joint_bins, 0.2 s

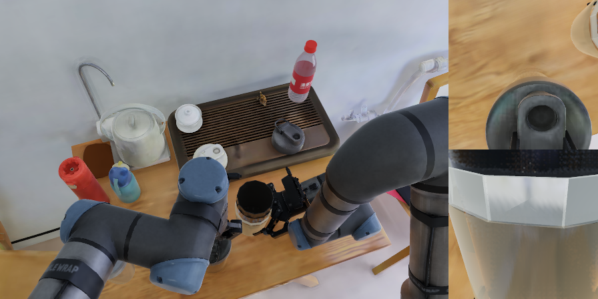R joints -90 -127 -142 0 160 -89, 366 -182 27, 1 94 -34, 100 -1 0, 78. L joints -123 -87 -112 -71 90 -15, 304 -56 193, 0 0 -100, -31 -95 0, 34. Camera 70 -12 1007, 47 -16 -87, -32 -95 0

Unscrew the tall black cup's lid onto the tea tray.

128 128 128 128 128 128 109 128 133 147 104 128 133 0
